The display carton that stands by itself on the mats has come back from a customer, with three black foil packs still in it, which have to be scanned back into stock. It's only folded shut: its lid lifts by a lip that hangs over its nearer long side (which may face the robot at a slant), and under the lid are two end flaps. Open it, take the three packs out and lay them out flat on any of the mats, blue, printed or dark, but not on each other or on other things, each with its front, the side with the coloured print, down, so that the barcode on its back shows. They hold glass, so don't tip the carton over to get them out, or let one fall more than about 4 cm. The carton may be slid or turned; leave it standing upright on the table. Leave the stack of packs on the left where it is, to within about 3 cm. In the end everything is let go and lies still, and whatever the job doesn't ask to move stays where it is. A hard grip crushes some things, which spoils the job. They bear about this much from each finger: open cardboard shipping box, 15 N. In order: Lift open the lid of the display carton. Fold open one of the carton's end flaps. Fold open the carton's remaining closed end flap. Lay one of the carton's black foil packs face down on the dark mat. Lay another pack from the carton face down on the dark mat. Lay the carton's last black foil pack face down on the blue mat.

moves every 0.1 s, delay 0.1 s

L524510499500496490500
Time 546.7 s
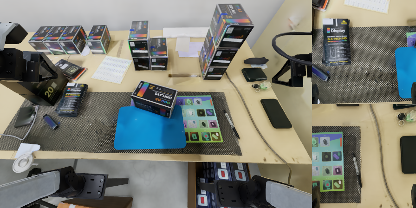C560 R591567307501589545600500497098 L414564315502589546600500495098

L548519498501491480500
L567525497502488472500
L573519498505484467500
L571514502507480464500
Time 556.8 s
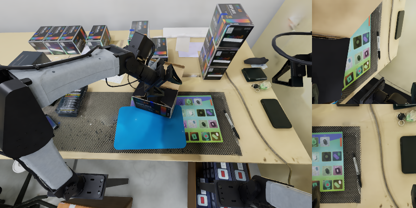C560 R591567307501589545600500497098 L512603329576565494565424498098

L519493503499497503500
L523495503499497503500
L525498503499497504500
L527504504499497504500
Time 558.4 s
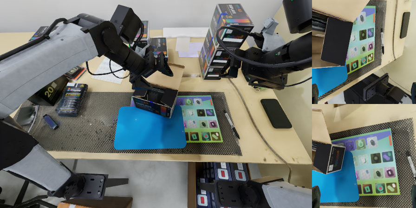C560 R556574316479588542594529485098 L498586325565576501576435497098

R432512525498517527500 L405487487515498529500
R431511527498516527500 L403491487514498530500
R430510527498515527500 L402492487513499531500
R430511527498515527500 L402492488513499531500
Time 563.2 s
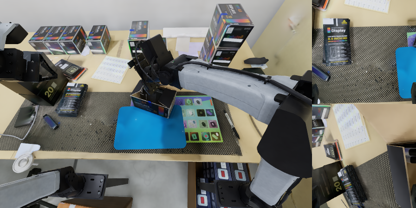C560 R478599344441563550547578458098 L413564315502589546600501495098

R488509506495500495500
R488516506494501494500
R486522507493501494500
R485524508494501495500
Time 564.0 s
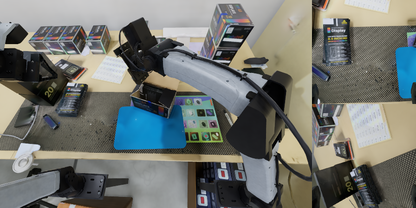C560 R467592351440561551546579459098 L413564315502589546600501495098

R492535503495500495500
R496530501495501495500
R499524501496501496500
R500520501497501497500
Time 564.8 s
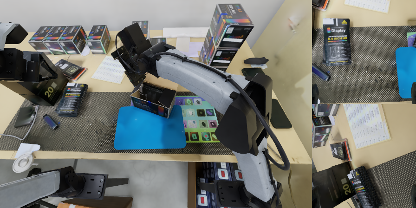C560 R464597352441563550547577458098 L413564315502589546600501495098

R501511500498500498500
R501504499
hold
hold
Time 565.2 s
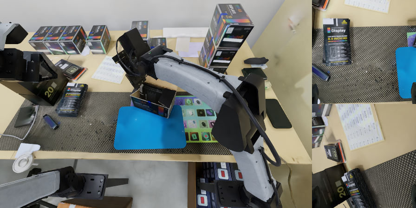C560 R464601352442566549549576456098 L413564315502589546600501495098

hold
R512486493
R523473487499501500500
R534461482501501501500
R539443479504501504500
R544447481508501507500
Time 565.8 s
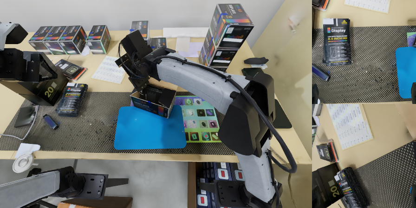C560 R468601347445569546551572453098 L413564315502589546600501495098

R546463484509502508500
R541501485505502505500
R531528487502501502500
R516520494502499502500
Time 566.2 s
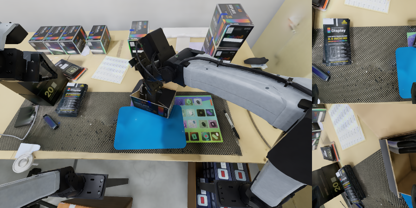C560 R483599339446569549549573452098 L413564315502589546600501495098

R506500500504499504500
R499476507508499507500
R498473508508499507500
R500477505506499506500
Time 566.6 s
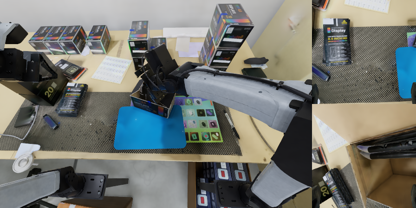C560 R486607337448571548550570450098 L413564315502589546600501495098

R501478504505499505500
R502481503505498505500
R501485501503498503500
R500493499502498502500
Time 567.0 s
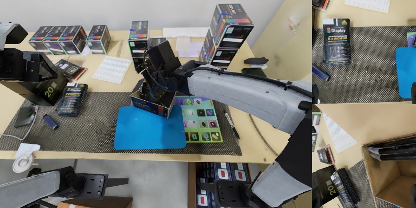C560 R486602339446567551547574453098 L413564315502589546600501495098

R498500498
R498503498
R499503498
R500502499
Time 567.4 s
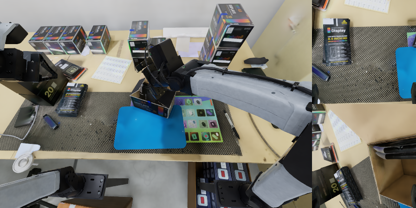C560 R486601339444565551547576455098 L413564315502589546600501495098

R500502499
R500502499
hold
hold
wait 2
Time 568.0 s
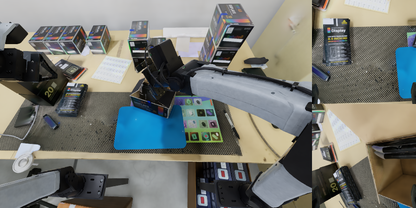C560 R486601339444565551547576455098 L413564315502589546600501495098

hold
R492505505
R483509510499501499500
R475512514
R469515518
R473515513497501498500
R478512511497502497500
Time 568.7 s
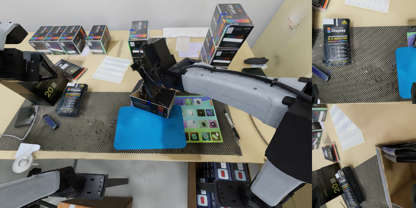C560 R480602342443564551547576456098 L413564315502589546600501495098

R486504509497503497500
R491500508497503497500
R492501507496503497500
R491503508496504496500
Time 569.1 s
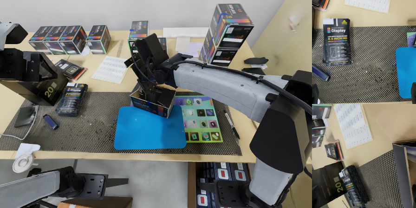C560 R475599345442563551547577457098 L413564315502589546600501495098

R488505509496504496500
R487507508496504496500
R486511508496504496500
R486513509496504497500
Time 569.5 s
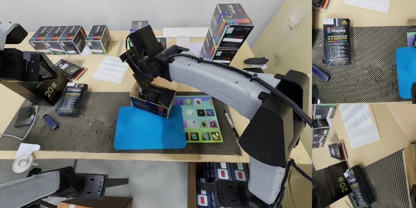C560 R472595347442563551547577458098 L413564315502589546600501495098

R485516510496504497500
R485518510496504497500
R490518507497504496500
R491520506497504496500
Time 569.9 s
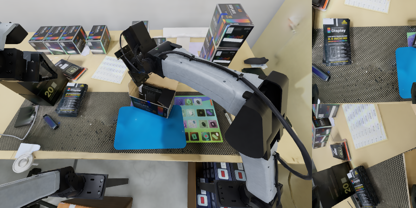C560 R467595350441563551547578458098 L413564315502589546600501495098

R492520506497504497500
R490520507497503497500
R493520505497503497500
R493521504497503497500
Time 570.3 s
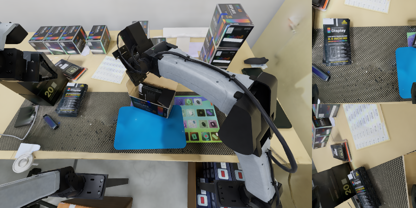C560 R465596352441563551547578458098 L413564315502589546600501495098

R493522504497503497500
R491524505497503497500
R491524505497503497500
R494522504497503497500
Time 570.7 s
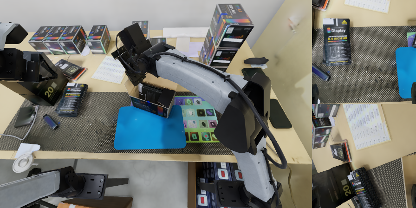C560 R463597352441563551547578458098 L413564315502589546600501495098

R496519503497504497500
R497517502497504497500
R497516502497504497500
R497517502497504497500
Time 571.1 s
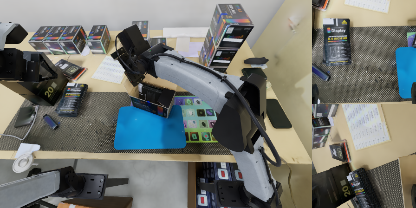C560 R463598353441563551547578458098 L413564315502589546600501495098

R499517501497503497500
R501513500497502498500
R502507500
hold
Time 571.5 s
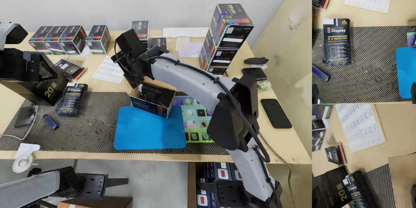C560 R462602353444566550547575454098 L413564315502589546600501495098

hold
R500498501
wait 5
R519482485500499499500
R538465469500498497500
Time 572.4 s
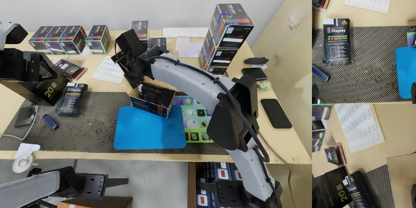C560 R462602353444566550547575454098 L413564315502589546600501495098

R560453455500495492500 L524507505496502493500
R572431453504492491500 L548513510491504486500
R581432459506488488500 L567519514487505480500
R587453463505486482500 L572525516483503476500
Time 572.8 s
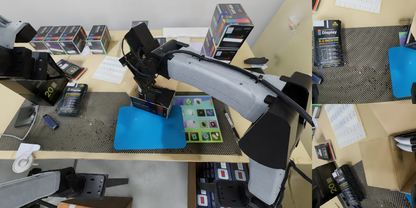C560 R478592341449572548555570454098 L422565317508589544599496490098

R590479463501484477500 L572527514481502474500
R589495461499483474500 L573524515481502473500
R588498458498482474500 L574521517483502473500
R588492457499481476500 L577519520484502473500
